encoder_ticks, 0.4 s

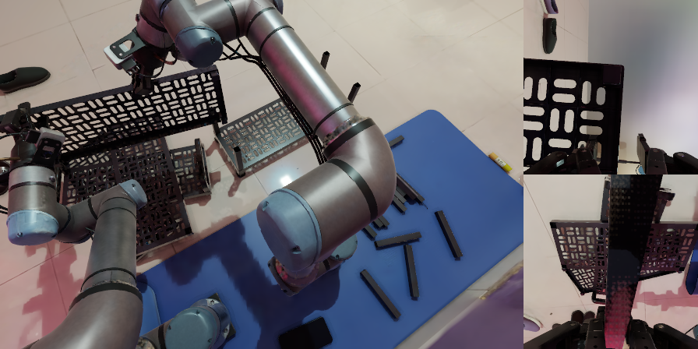R joints 91 -83 76 -93 -56 -74, 573 63 451, 14 56 -81, -98 20 -3, 22. L joints 87 -86 122 -215 -99 88, 616 297 468, 98 -20 -3, 4 5 100, 48. Camera -2 24 1003, 34 -20 -92, -51 -86 0
3079,1103,2918,986,1409,1201,22,3042,1070,3436,-396,926,3046,48

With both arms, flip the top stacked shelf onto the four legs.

3079,1103,2918,986,1409,1201,0,3081,1020,3384,-162,836,3040,70
